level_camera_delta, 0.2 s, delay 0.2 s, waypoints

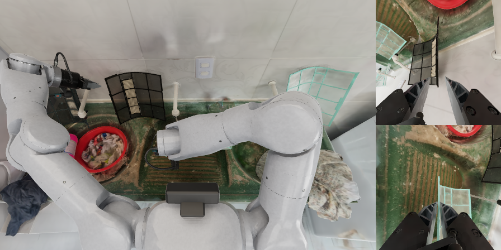R -76 735 276, -9 97 23, -12 -24 96, 4. L -416 597 557, 53 73 42, -77 22 60, 31. Camera 889, -2 87 49, 100 2 0

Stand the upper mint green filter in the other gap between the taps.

R524488496499485512497 L501500500500499500501
